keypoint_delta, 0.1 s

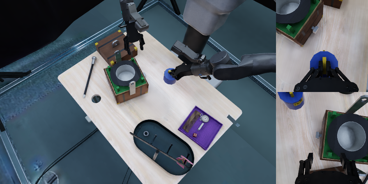R -10 698 569, 16 86 -48, -86 -12 -50, 61. L 158 729 464, -52 77 38, 59 0 81, 8. Camera 879, 0 90 45, 100 0 0

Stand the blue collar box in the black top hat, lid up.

R496496528501501502498494492 L470475506491499490501498501
